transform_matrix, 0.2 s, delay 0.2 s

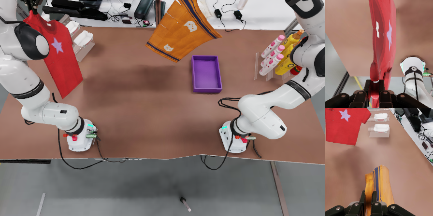R 484 -174 637, 13 68 -72, 95 -29 -10, 11. L 461 611 555, -46 23 -86, -18 -97 -16, 11. Camera -245 -20 1088, 36 -1 -93, 1 -100 1
right matrix: 0.276 0.953 0.127 0.484 0.676 -0.287 0.679 -0.174 0.683 -0.101 -0.723 0.637; gripper: 0.011
left matrix: 0.872 -0.177 -0.456 0.461 -0.077 -0.970 0.229 0.611 -0.483 -0.164 -0.860 0.555; gripper: 0.011

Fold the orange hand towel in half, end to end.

right matrix: 0.270 0.956 0.115 0.481 0.692 -0.276 0.667 -0.174 0.670 -0.101 -0.736 0.643; gripper: 0.000
left matrix: 0.873 -0.177 -0.455 0.462 -0.077 -0.970 0.229 0.611 -0.482 -0.165 -0.860 0.555; gripper: 0.000
